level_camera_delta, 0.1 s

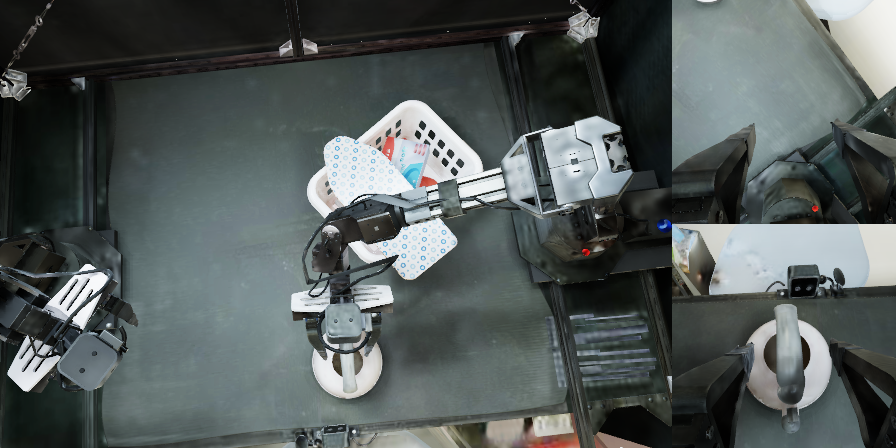R 6 885 14, 6 63 -78, -100 0 -8, 57. L -302 735 22, 30 93 -21, -52 -3 -86, 62. Camera 1018, -1 97 24, 100 1 0

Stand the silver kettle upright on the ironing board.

R504509491500498500501 L504509500503500502501
